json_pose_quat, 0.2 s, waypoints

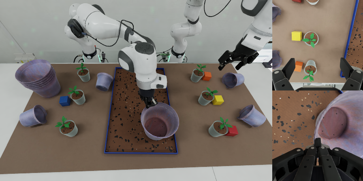R 656 47 172, 15 11 -98, 81 56 18, 2. L 553 437 340, -1 -3 -100, 3 -100 3, 88. Camera 1003 -44 802, -58 4 -81, 4 100 2
{"right": {"position": [0.656, 0.047, 0.172], "rotation": [0.039, 0.460, 0.883, 0.083], "gripper": 0.002}, "left": {"position": [0.553, 0.437, 0.340], "rotation": [0.017, 1.000, 0.017, -0.006], "gripper": 0.088}}

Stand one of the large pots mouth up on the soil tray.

{"right": {"position": [0.656, 0.048, 0.171], "rotation": [0.049, 0.464, 0.881, 0.081], "gripper": 0.000}}
